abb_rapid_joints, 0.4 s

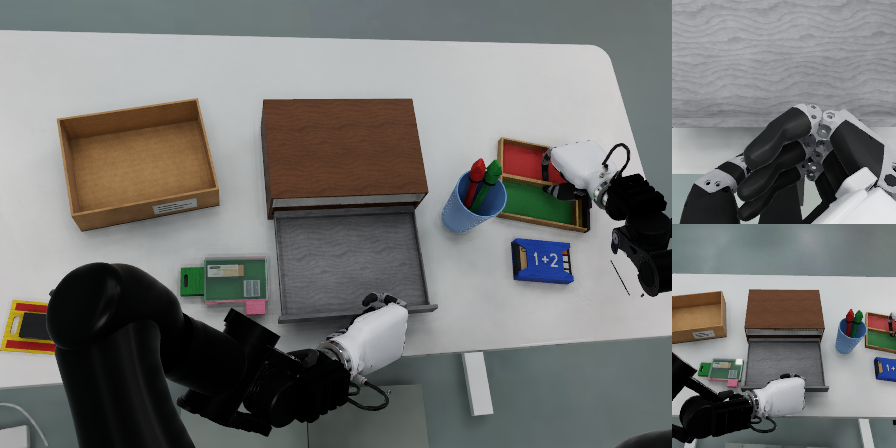R joints 63 -25 -18 31 -77 -5 6, 554 -339 9, 9 38 -92, 100 0 9, 6, tips -44 128 181, -48 159 201, -49 123 148, -68 130 138, -87 137 128. L joints -80 13 38 -107 138 -2 38, 293 12 43, 26 2 -96, 7 -100 0, 26, tips 36 112 189, 39 174 200, 43 125 148, 65 130 140, 85 134 133. Camera 136 203 911, 34 -17 -92, -4 -99 17
T_ROB_R: MoveAbsJ [63.0,-25.4,-18.0,30.9,-77.2,-4.8,5.7], vmax, fine, tool0;
T_ROB_R: g_MoveTo 5.6;
T_ROB_R: Set_thumb [-44.4,128.0,180.7];
T_ROB_R: Set_index [-48.5,158.9,200.5];
T_ROB_R: Set_middle [-49.2,123.3,148.4];
T_ROB_R: Set_ring [-68.2,129.9,137.6];
T_ROB_R: Set_little [-87.5,136.5,127.8];
T_ROB_L: MoveAbsJ [-80.0,13.1,37.7,-106.7,137.7,-2.4,37.6], vmax, fine, tool0;
T_ROB_L: g_MoveTo 25.6;
T_ROB_L: Set_thumb [36.3,111.8,189.0];
T_ROB_L: Set_index [39.0,174.4,200.1];
T_ROB_L: Set_middle [43.3,125.0,147.7];
T_ROB_L: Set_ring [64.5,130.0,140.3];
T_ROB_L: Set_little [85.4,134.0,132.8];

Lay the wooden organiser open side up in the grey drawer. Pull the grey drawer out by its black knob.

T_ROB_R: g_MoveTo 0.0;
T_ROB_R: Set_thumb [-44.4,127.5,181.0];
T_ROB_R: Set_index [-48.5,159.7,200.8];
T_ROB_L: MoveAbsJ [-80.3,13.4,37.6,-107.0,137.6,-2.3,37.0], vmax, fine, tool0;
T_ROB_L: g_MoveTo 43.8;
T_ROB_L: Set_thumb [36.1,109.0,189.1];
T_ROB_L: Set_index [38.4,181.5,200.2];
